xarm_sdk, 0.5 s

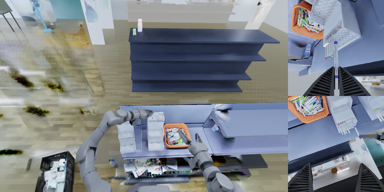R 347 -260 547, 93 3 -36, 10 94 32, 119. L 612 -61 424, 48 -72 -51, 83 56 0, 9. Camera -58 57 1309, 70 -5 -71, -5 -100 2
right.set_servo_cartesian([347.4, -260.1, 546.7, 138.1, 61.3, 136.0])
right.set_gripper_position(840)
left.set_servo_cartesian([612.3, -61.0, 423.8, -179.7, 59.6, 124.3])
left.set_gripper_position(61)

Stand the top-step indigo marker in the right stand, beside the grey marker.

left.set_servo_cartesian([628.4, -92.5, 425.2, -180.1, 60.2, 124.0])
left.set_gripper_position(23)
